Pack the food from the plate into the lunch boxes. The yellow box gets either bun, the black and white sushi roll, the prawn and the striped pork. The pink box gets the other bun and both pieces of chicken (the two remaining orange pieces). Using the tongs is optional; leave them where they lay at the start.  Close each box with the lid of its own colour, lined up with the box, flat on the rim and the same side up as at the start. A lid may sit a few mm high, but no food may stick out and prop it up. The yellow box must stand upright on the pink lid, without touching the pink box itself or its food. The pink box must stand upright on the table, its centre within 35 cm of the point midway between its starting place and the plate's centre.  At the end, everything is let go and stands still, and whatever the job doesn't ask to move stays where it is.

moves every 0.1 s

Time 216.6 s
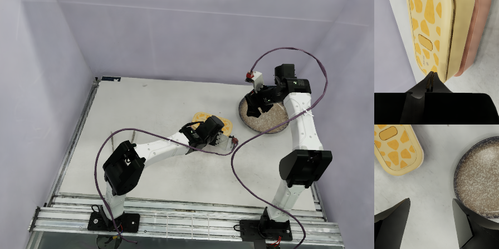C557 R571683393455580540567501574061 L529706381538568563482572433000

L524502510
L513505506
L504510503
L501514502
L501517502
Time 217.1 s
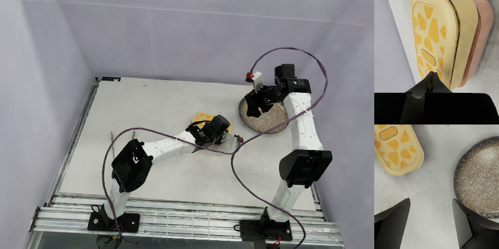C557 R571683393455580540567501574061 L533708383539568562483572433000

L501515502
L501516502
L501515503
L501515503
L501515504
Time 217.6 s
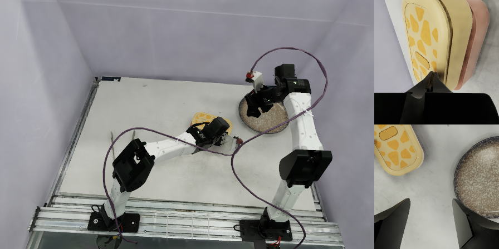C557 R571683393455580540567501574061 L533711383539568562482572433000

L501515505
L500513506
L498514506500498501500
L497514505
L496514505
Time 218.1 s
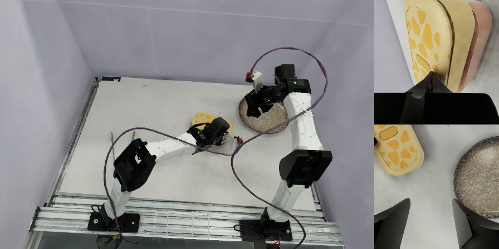C557 R571683393455580540567501574061 L534711383540567563484573433000

L496514504
L496514504499498502500
L496514503499498502500
L496514503499498502500
L496514502499499503500
L496514500498499503500
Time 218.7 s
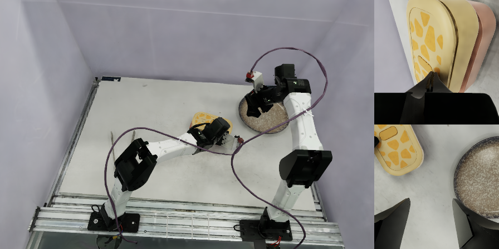C557 R571683393455580540567501574061 L535711384540565565485574435000

L495513499498500504500
L495513497497500504500
L495513497497500504500
L495512497497500504500
L495512497497500504500
L495511496497500504500
L495511496497500503500
L495511496497500503500
L495510496497500503500
L495510496497500503500
L495509497497500503500
L496509497498500503500
L496508497498500503500
L496508497498500503500
L496508497498500502500
L496508497498500502500
L496508497498500502500
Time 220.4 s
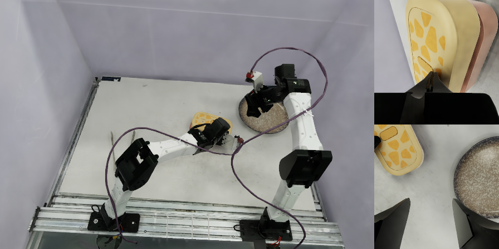C557 R571683393455580540567501574061 L535712385539565566485575435000

L496508497497500503500
L496507497497500502500
L496507497497500502500
L496507497497500502500
L496501495497500503500
L497494494497501502500
L497483492497501502500
L497471491498501502500
L492467482498501502540
